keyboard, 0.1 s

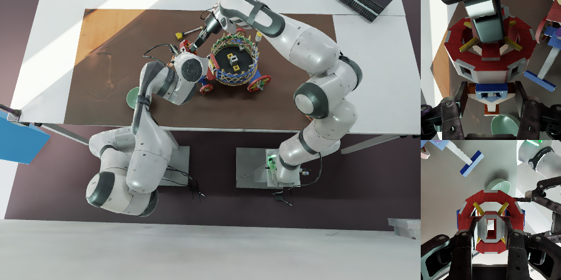R -73 832 650, -65 71 -27, -19 -50 -85, 35. L -136 851 603, -23 73 64, 56 64 -53, 59. Camera 1142, 0 97 25, 100 0 0

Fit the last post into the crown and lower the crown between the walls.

R> x35 L> z7
